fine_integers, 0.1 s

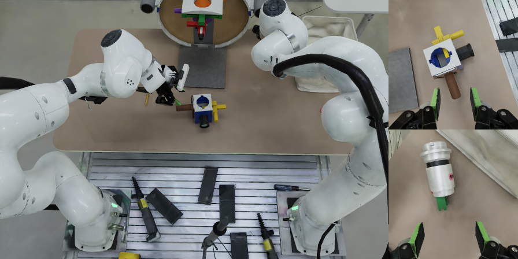R 592 -259 103, 27 -20 -94, -76 -64 -8, 75. L 335 93 178, -1 -49 -87, -96 24 -12, 47. Camera -245 18 1165, 42 2 -91, 2 -100 -1
59205,-25950,10272,27387,-12945,5085,7519,33522,9282,17846,16608,-22081,5713,4683

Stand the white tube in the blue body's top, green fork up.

61420,-27280,9223,27208,-12137,5722,7580,33547,10232,16943,16799,-21302,6135,4587
